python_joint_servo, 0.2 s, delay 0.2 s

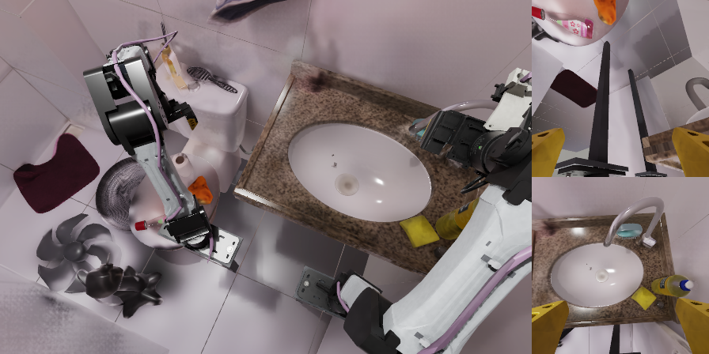R joints -12 76 110 -87 -4 -8, 268 -233 377, 60 -5 -80, -4 -100 3, 94. L joints 44 117 81 -72 5 -7, 228 386 38, -16 -28 -95, 79 -61 5, 94. Camera -68 -25 814, 33 15 -93, 40 -92 0
right.servo_j([-0.206, 1.334, 1.916, -1.518, -0.077, -0.146])
right.gripper.move(0.094)
left.servo_j([0.765, 2.048, 1.417, -1.256, 0.095, -0.131])
left.gripper.move(0.094)

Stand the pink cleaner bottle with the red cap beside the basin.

right.servo_j([-0.211, 1.311, 1.975, -1.540, -0.076, -0.122])
left.servo_j([0.896, 2.239, 1.404, -1.163, 0.076, -0.229])
